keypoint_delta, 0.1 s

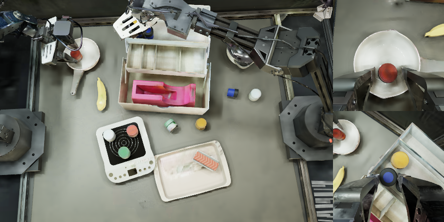R -86 756 463, -24 92 31, 80 1 60, 29. L -308 907 459, 55 84 -1, -1 -1 -100, 44. Camera 943, 0 96 27, 100 0 0

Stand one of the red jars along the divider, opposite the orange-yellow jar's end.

R496517505514502502498501490 L501500499499502525499501477
